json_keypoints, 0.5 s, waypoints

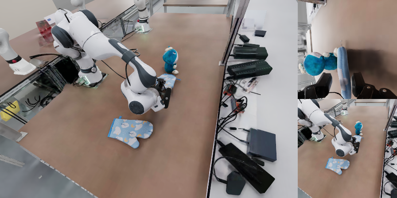R 645 -5 114, 0 89 -46, 0 -46 -89, 35. Camera 879 -595 730, -34 56 -75, 91 41 -11
{"arm": {"points": [644.9, -111.4, 169.5, 644.9, 7.7, 138.3, 644.7, -18.0, 89.2]}}

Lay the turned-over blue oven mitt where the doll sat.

{"arm": {"points": [642.7, -138.6, 101.7, 641.5, -22.4, 61.1, 641.7, -51.8, 14.5]}}
